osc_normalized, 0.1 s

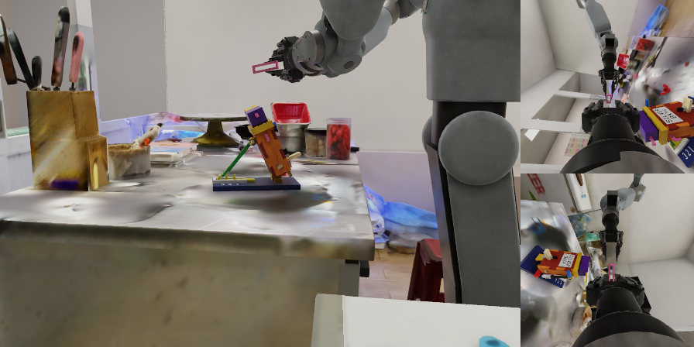R 445 -99 282, 49 87 -9, 17 1 99, 19. L 419 -51 286, 48 -87 -8, -18 -1 -98, 34. Camera 256 1110 236, 17 -97 -18, -99 -17 0

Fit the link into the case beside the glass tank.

[0.000, 0.000, 0.000, 0.000, 0.000, 0.000, 1.00, 0.016, -0.023, -0.005, 0.000, 0.000, 0.000, 0.33]
